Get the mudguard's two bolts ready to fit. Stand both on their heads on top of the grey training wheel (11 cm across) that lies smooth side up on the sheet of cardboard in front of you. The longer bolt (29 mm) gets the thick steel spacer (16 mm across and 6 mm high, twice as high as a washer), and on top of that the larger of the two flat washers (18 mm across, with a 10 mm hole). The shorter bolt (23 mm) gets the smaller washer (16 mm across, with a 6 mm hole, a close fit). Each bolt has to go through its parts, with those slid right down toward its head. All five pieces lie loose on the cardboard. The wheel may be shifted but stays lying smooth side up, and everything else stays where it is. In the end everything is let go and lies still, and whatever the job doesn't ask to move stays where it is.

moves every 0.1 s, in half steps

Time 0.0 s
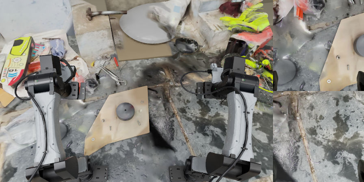C555 R583655354502589546600499498098 L436654353500588547600501499098

R480506498
R462512498
R438518496500500502495
R426514494502502502495
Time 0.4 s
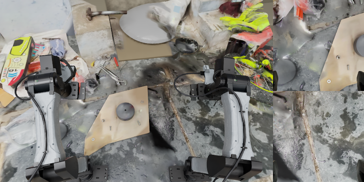C555 R575659354499590543600500502095 L436654353500588547600501499098

R440506492504506502495
R442508494504508502492
R436512494502508502492
R430516492500506504492
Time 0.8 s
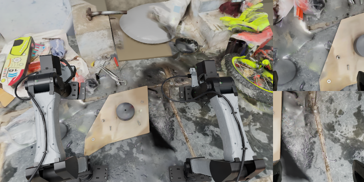C555 R565662353498591542600500504085 L436654353500588547600501499098

R428518494500506504492
R428520496498506504492
R428522498496506504492
R430530500492504506492
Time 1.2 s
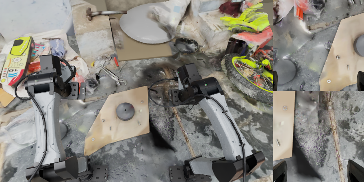C555 R552665351495592540600502507073 L436654353500588547600501499098

R428536500490502506492
R428536500490500504492
R426538500488498504492
R426542500486498504492
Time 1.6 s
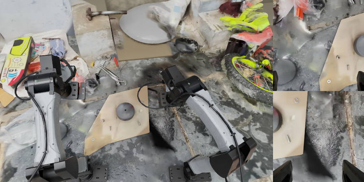C555 R538673351493595532599504510059 L436654353500588547600501499098

R428542498486496504492
R426546496484494506492
R424550496482492506492
R426552494480490506492
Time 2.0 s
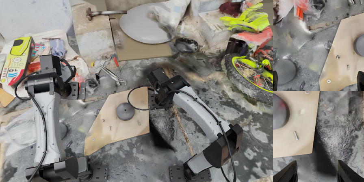C555 R528681351493597522599504514047 L436654353500588547600501499098

R428556494478488504492
R430558494478488504492
R432556496480488504492
R436556498480486502492
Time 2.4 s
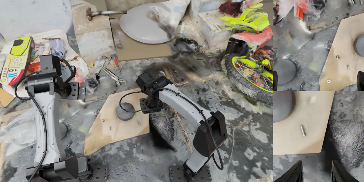C555 R520694349495600507598504520035 L436654353500588547600501499098

R440558500478484500492
R444552504480482500493
R452554504482480498500
R458548502484478498500
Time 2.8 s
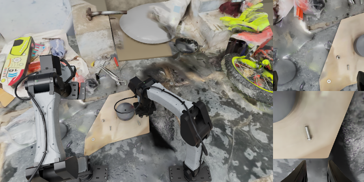C555 R514706349499600494597502526026 L436654353500588547600501499098

R464544500484480498500
R468526502490484500500
R474520502492486500500
R476516502494486500500
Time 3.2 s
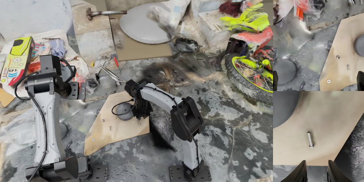C555 R512713349504599487595501531026 L436654353500588547600501499098

R478518502494486498500
R478516502494486498500
R480512504496488500500
R480510506498490500500
